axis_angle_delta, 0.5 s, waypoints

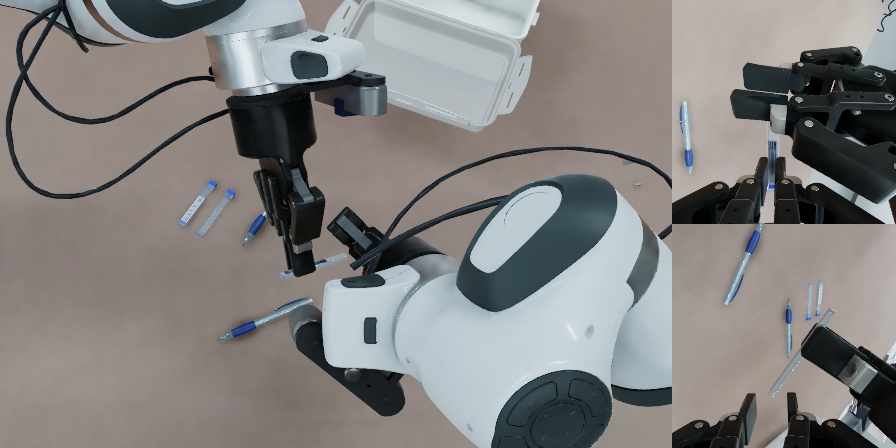R 288 -32 163, 64 29 -71, 39 68 62, 29. L 253 26 183, -68 -16 -71, -62 -39 68, 10. Camera 0 -3 799, 43 -1 -90, 0 -100 1

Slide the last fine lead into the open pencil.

right position: 0.0 -0.1 0.1; rotation: 0.66 -0.75 0.04 0.2; gripper: 2.9
left position: 0.4 -0.6 1.1; rotation: 0.88 0.48 -0.04 11.0; gripper: 0.9
